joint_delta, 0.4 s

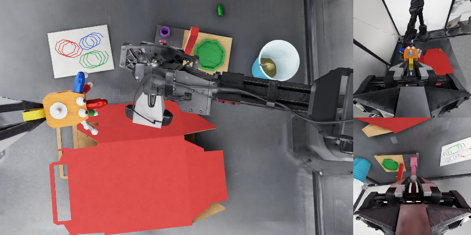R joints -12 23 -8 -27 77 -84, 182 -29 130, 41 -9 -91, 19 98 -1, 18. L joints -6 -45 32 26 43 -13, 36 155 377, 22 -87 -44, -96 -13 -24, 12. Camera 1 -9 867, 6 -7 -100, -2 -100 7

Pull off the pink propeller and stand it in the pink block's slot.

R500503501495506500482 L500500500500500500488
